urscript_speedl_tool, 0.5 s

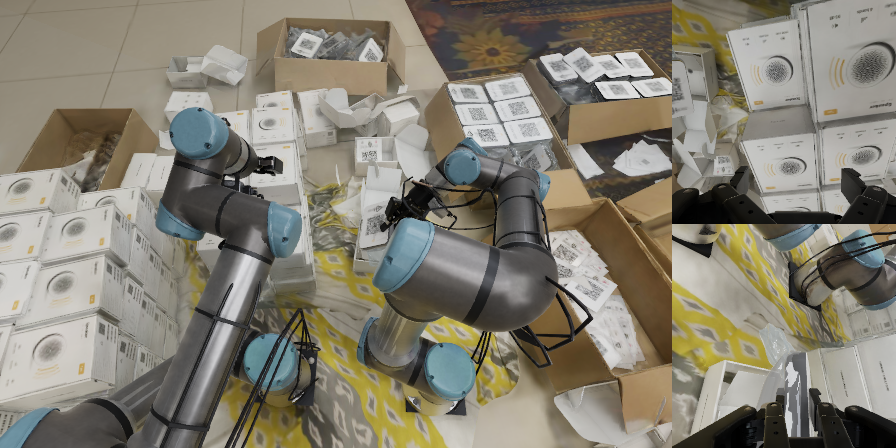R 142 880 532, -65 69 -33, -74 -67 7, 26. L -191 640 545, 4 86 50, -100 1 6, 87. Camera 1074, 0 85 53, 100 1 0

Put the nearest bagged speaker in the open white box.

speedl(in_tool([-0.021, -0.049, 0.059, -0.01, -0.02, 0.00]), a=5) # right
rq_move(255) # right
speedl(in_tool([0.000, 0.000, 0.000, 0.00, 0.00, 0.00]), a=5) # left
rq_move(0) # left
